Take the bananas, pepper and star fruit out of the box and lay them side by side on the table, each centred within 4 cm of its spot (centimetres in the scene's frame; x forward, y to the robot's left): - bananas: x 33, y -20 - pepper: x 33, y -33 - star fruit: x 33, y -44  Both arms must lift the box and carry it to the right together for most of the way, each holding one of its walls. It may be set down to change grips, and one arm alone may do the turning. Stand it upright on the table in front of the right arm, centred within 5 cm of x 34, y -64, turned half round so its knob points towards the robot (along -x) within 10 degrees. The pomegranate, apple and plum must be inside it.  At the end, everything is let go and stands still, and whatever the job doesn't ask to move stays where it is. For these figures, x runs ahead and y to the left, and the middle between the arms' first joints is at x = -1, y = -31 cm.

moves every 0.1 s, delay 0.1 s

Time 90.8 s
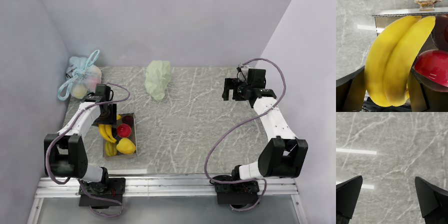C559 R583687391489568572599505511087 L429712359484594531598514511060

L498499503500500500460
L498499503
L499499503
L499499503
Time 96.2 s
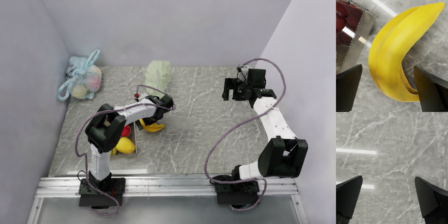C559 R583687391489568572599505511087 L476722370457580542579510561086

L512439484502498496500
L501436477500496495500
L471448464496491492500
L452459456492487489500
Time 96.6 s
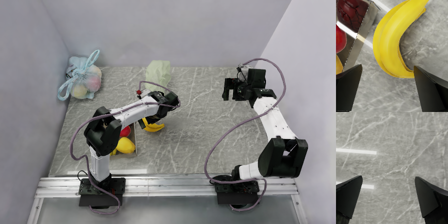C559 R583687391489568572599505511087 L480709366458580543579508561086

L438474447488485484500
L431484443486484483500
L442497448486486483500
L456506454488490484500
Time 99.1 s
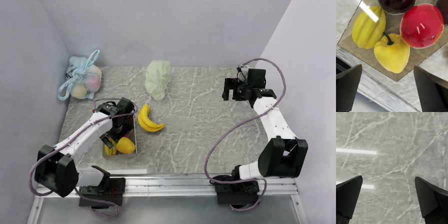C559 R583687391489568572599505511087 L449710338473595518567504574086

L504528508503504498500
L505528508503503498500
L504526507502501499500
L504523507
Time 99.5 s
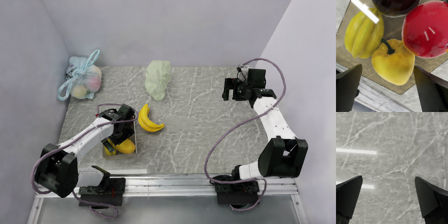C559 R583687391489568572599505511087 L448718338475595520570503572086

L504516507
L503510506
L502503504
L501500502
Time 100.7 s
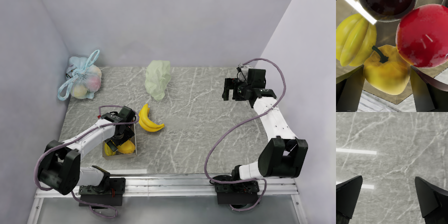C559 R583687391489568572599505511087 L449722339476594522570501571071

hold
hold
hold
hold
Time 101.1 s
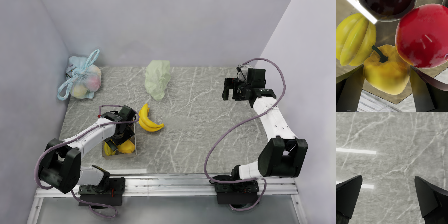C559 R583687391489568572599505511087 L449722340475595521570502571071

hold
L500493501
L500487502
L501469503
L502453503
L504435503
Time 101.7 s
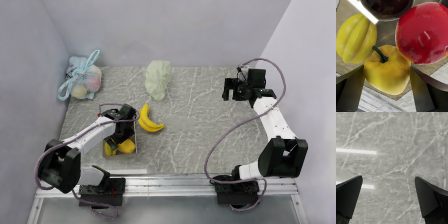C559 R583687391489568572599505511087 L450718340475595521570503571071

L505425500501500500490
L515435503499504500490
L523453503497507502490
L539483512494512504490
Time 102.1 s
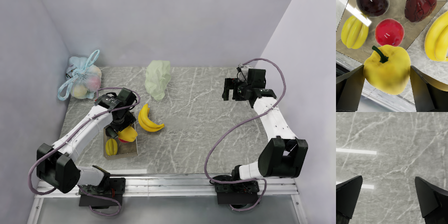C559 R583687391489568572599505511087 L455696347479594528571495570071

L552503522494516504490
L563510533496519503490
L569510541499520501490
L574507546501521499490
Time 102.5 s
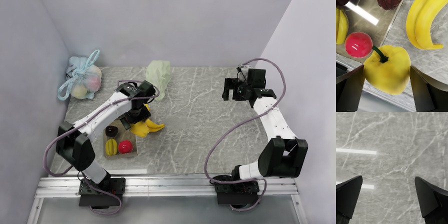C559 R583687391489568572599505511087 L471696354478595524581504558071

L576507548502522498490
L575509546502523498490
L573511543501524498490
L560522533500521498490
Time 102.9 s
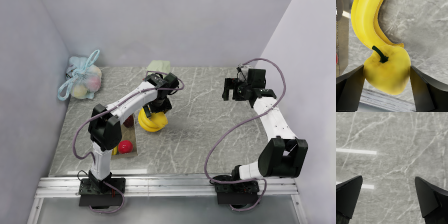C559 R583687391489568572599505511087 L495701371484594530591503541071

L548532524499519499490
L530543512498515500490
L523547509499512499490
L519539508500509497490
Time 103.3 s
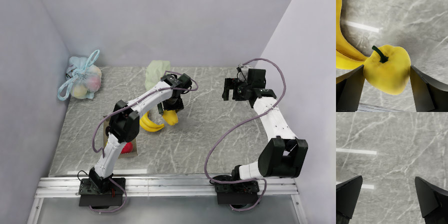C559 R583687391489568572599505511087 L508712379487594530596505526071

L515534504500507497490
L512527502500506497490
L509523499500504497490
L507515498500504498490
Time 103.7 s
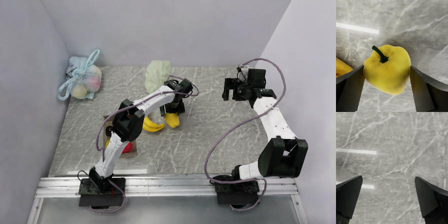C559 R583687391489568572599505511087 L510722381489594531598504521071

L507509498500503498490
L507508497500503498490
L506509497500502498490
L506506497500502498516
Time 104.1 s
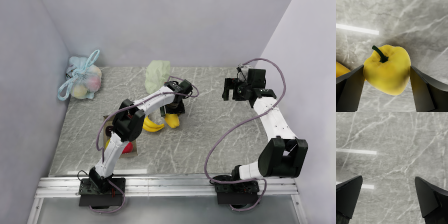C559 R583687391489568572599505511087 L510723381490594531598504520071

L506503497500502498516
L506503497500502498516
L505503496
L504503495
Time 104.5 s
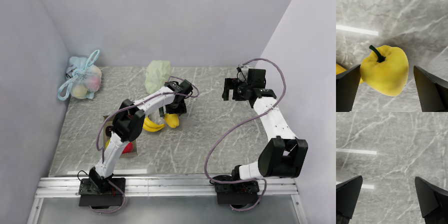C559 R583687391489568572599505511087 L511723381491594532598503520086

L504503495
L503503495
L503503495
L503502495
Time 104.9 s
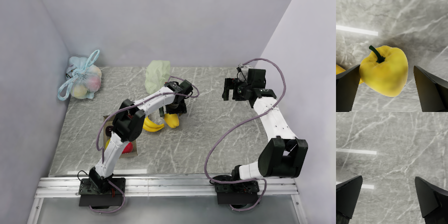C559 R583687391489568572599505511087 L511724381491594532598503520086

L503499497
L502498499
L501497500
L500497500
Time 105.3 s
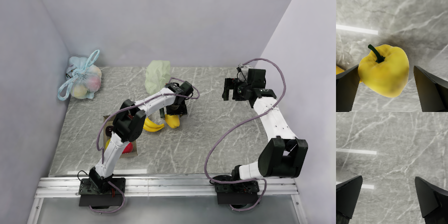C559 R583687391489568572599505511087 L512725380492595531598503519086

L500497501
L500497501
L499497501
L499497501
L499497501
L500497501
L500497501
L500497501
L500497501
L500497500
L500497501
L500497501
L500497500
L500498500
L500492499
L500487498
L501472495
L502456493
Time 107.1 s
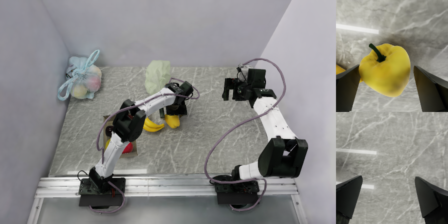C559 R583687391489568572599505511087 L512724379491595530598503518086

L499444488
L493439481
L472453471500498502463
L455469464499498504463
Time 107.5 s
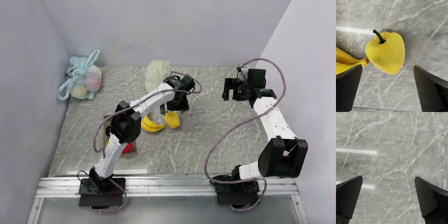C559 R583687391489568572599505511087 L512709378494594533599500517082

L437486458499497507472
L429496459500497507500
L428500463502497507500
L428500469504497506500
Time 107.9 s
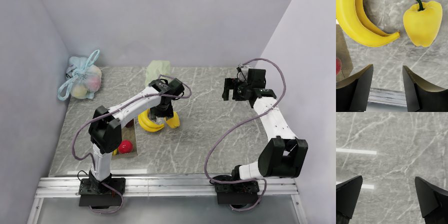C559 R583687391489568572599505511087 L494702361489595530598506518049

L428500471504497506500
L429500469504498507500
L428501468503498508500
L427502466502499508500
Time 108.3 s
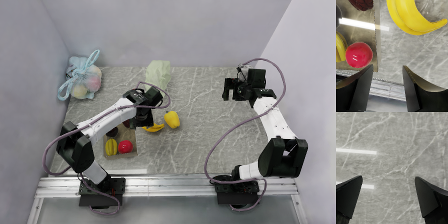C559 R583687391489568572599505511087 L472699349485594532597508522049

L428506467501499509500
L429510465500500510500
L437515468498501511500
L445520472497501510500
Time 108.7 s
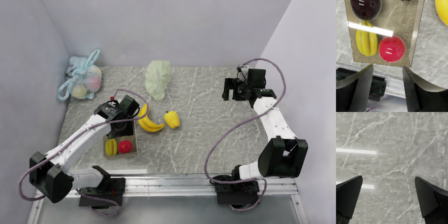C559 R583687391489568572599505511087 L451698338482591536596509525049

L460519481496502509500
L472519487496502508500
L485513495496503507500
L491511498496502505500
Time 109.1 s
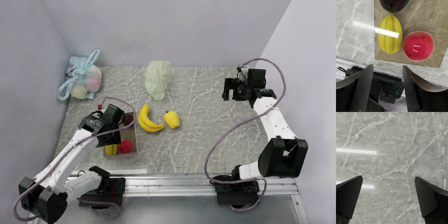C559 R583687391489568572599505511087 L440702331478591536596513525049

L494508502497501504500
L495508502497500504500
L496508502498499504500
L497508502498499503500
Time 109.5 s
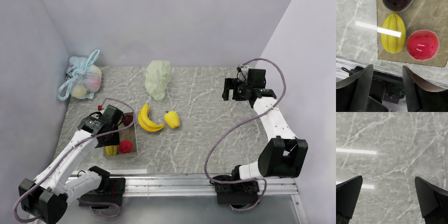C559 R583687391489568572599505511087 L439702331477591536596515523049

L497507502498499503500
L498505502
L499502502
hold
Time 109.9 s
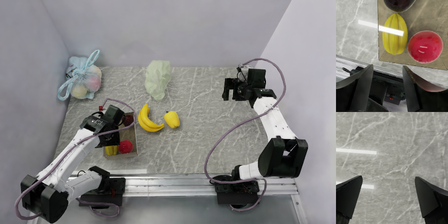C559 R583687391489568572599505511087 L438704331475591534596518523049

hold
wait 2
L504503498501500500500
L508506497502500500500
L520513493506500501500
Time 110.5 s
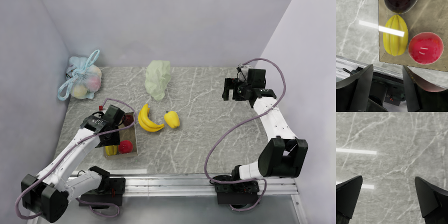C559 R583687391489568572599505511087 L438704331474590534595519524049

L530517492509500501500
L528522495510499501500
L520524501509495500500
L509521511507493499500
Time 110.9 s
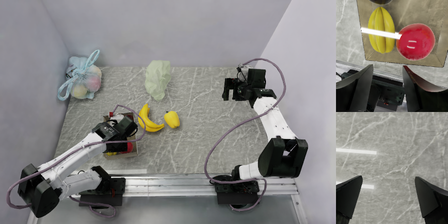C559 R583687391489568572599505511087 L446710328474588540596521518049

L504516518506494498500
L503508524505496498500
L502503526504498498500
L502500526
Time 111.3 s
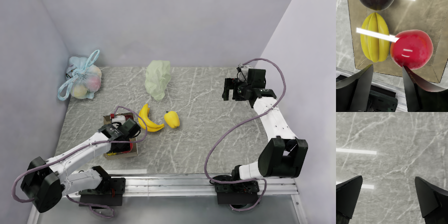C559 R583687391489568572599505511087 L446716332471586541595520525049

L503500526
L504500526
L505500526500503499500
L505501525500503498500
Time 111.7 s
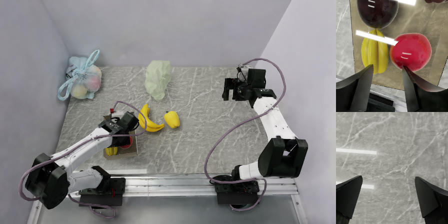C559 R583687391489568572599505511087 L445715339470585543594520527049

L505502524499503498500
L506502524499503497500
L507503524499503497500
L507503524499503497500
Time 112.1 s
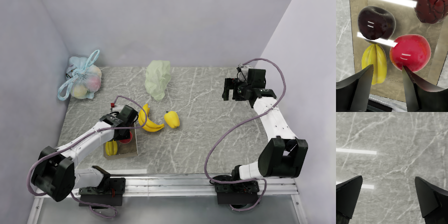C559 R583687391489568572599505511087 L445715346469585543594520527048

L507504523499503497500
L507502523498502497500
L507500522498502497500
L507487515499502496500
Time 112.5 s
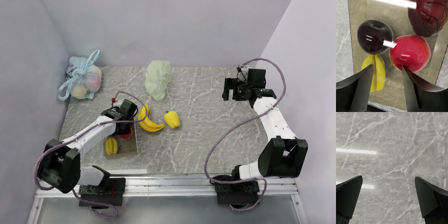C559 R583687391489568572599505511087 L444715352469585543594521526048

L506475507500502496500
L500470488500502496500
L492468472500502497500
L485473456500502497500
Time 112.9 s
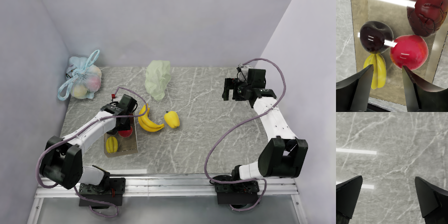C559 R583687391489568572599505511087 L444711354470585543594521526048

L480480448
L482492452496501499500
L486499461494501500500
L493501476494501500500
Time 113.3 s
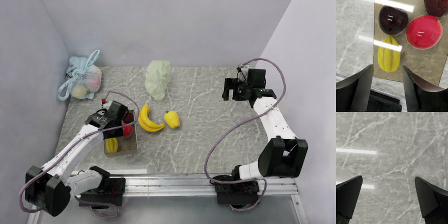C559 R583687391489568572599505511087 L439703343472584547595517527048

L498503485495501499500
L500502490496501499500
L501501493497501498500
L502501493498501498500
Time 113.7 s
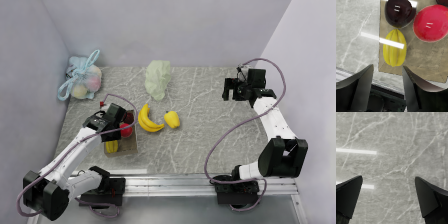C559 R583687391489568572599505511087 L437704339470585544595519526048

L502501494498501498500
L502500495
L502500496
L502500498
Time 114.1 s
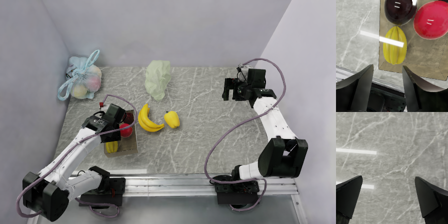C559 R583687391489568572599505511087 L437704338472586543595519526048

hold
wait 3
L500505503
L500511504
L501524508
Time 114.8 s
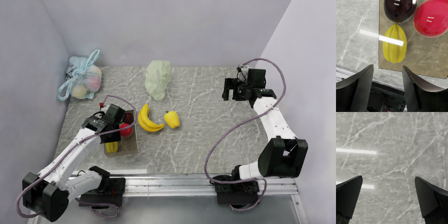C559 R583687391489568572599505511087 L437705337472586542595518525048

L503533512
L504533514
L504528515503501499500
L504520515504501498500
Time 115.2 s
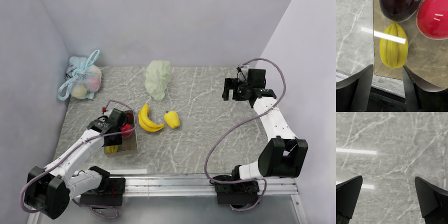C559 R583687391489568572599505511087 L437714337471587539595521525048

L504518514505501498500
L503516511504500499500
L503516509503500499500
L507510510
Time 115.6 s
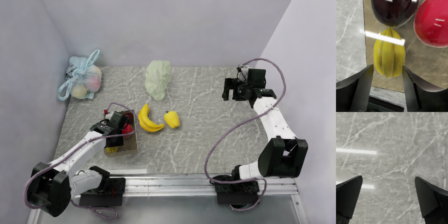C559 R583687391489568572599505511087 L438720338472587541595519525048

L512506510
L517503510
L519502510
L514499511504498499500
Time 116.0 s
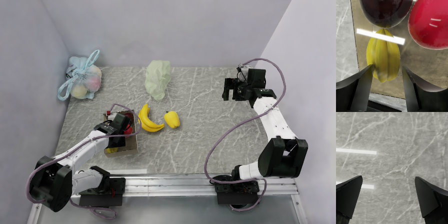C559 R583687391489568572599505511087 L440723339472587540595520523048

L511497511504498498500
L505498510504498497500
L502499509504498497500
L498501508503498497526
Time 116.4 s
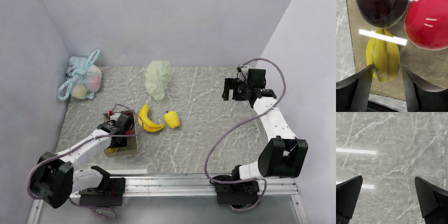C559 R583687391489568572599505511087 L440723339470586540595522523049

L496502507503499497526
L496506506503499497517
L498508505503501498500
L501511505503501499500
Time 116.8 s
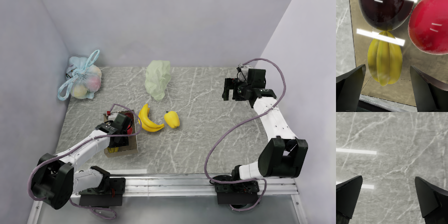C559 R583687391489568572599505511087 L439725339471587541595520525074

L502513506
L502514507
L502514507
L502510506
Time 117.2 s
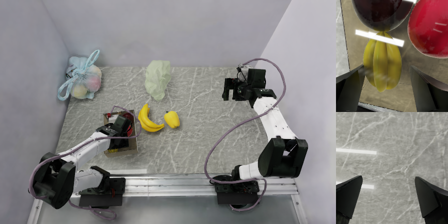C559 R583687391489568572599505511087 L439728339472587541595519525073

L501505506
L501502505
L501501505
L500499504
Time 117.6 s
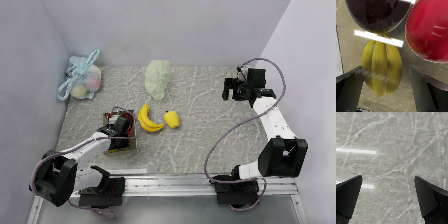C559 R583687391489568572599505511087 L439730340472586542595518525073

L500497504
L500497503500500500460
L500498503500501500460
L500498503500500500460
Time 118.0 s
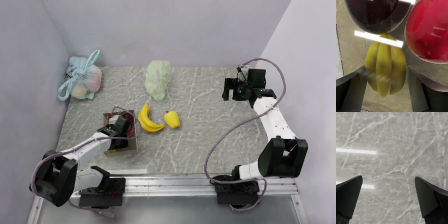C559 R583687391489568572599505511087 L440730340472586542595518525058

L500497503501500500460
L500497503501500500460
L500497503501500500460
L500498503
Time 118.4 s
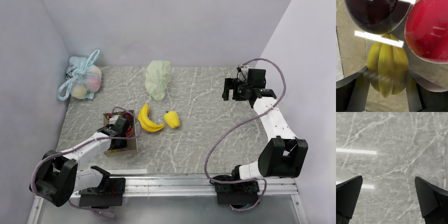C559 R583687391489568572599505511087 L440730340472586542595518525053

L500498503
L501498503
L501498503
L501498503
L501498503
L501498502
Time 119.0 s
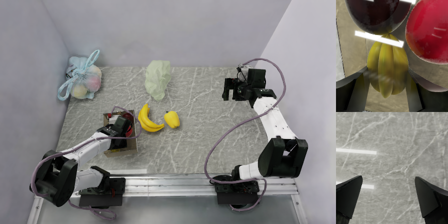C559 R583687391489568572599505511087 L439730340472586542595518525053

L501499501
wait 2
R500500499 L501494501
R499500497500498500500 L502488501
R499501493500496500500 L504472502
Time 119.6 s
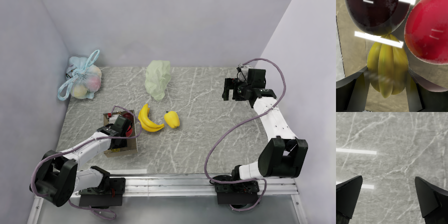C559 R583687391489568572599505511087 L440729341473586543595518525053

R498501489499494500500 L505458500
R498502482499491499500 L510446499
R497501477499488499500 L516441497498501501490
R496502470498484498500 L532457499496504503490
